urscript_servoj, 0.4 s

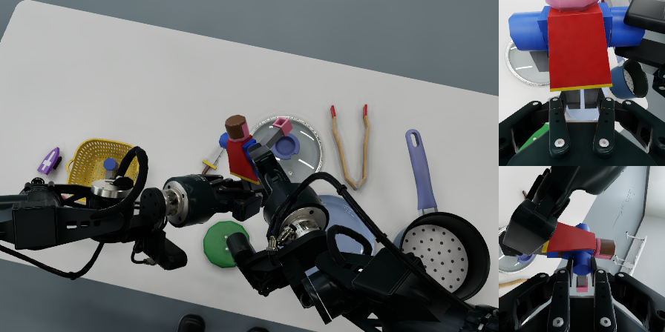R joints 126 -15 -39 113 -126 26 -19, 417 -3 302, 67 46 -58, 39 45 81, 26. L joints -72 29 -2 -100 -135 7 -24, 386 -1 210, 40 -65 -64, -36 -76 55, 43. Camera 205 -28 992, 27 5 -96, 19 -98 0
servoj([2.1910, -0.2624, -0.6890, 1.9809, -2.1989, 0.4500, -0.3357]) # right
rq_move(180) # right
servoj([-1.2568, 0.5122, -0.0285, -1.7528, -2.3511, 0.1249, -0.4112]) # left
rq_move(130) # left

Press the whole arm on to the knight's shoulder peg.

servoj([2.1914, -0.2643, -0.6888, 1.9859, -2.1971, 0.4527, -0.3353]) # right
rq_move(147) # right
servoj([-1.2560, 0.5145, -0.0282, -1.7507, -2.3492, 0.1239, -0.4085]) # left
rq_move(254) # left
